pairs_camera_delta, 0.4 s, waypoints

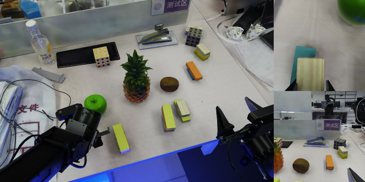R 261 41 622, -33 -81 48, 94 -26 21, 88. L -167 152 698, -18 13 97, 93 -30 22, 29. Camera 720, 0 -58 -82

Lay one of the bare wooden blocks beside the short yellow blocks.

R: position x=+0 y=+0 z=+0 | L: position x=+55 y=+37 z=-8 rotation rx=+0.5 ry=+3.1 rz=+4.5 grip=-14
